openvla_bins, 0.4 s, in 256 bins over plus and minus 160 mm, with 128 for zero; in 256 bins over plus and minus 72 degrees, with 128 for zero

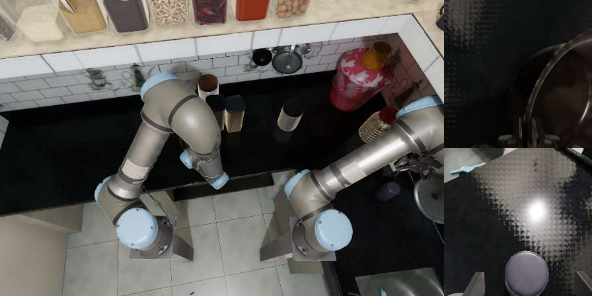R 867 154 1165, -32 83 45, -87 -45 22, 88. L -100 -2 1325, -22 13 97, -52 -86 0, 13. Camera 1276, 0 -46 -89

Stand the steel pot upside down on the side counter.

128 128 128 128 128 128 255 176 131 86 140 144 94 1
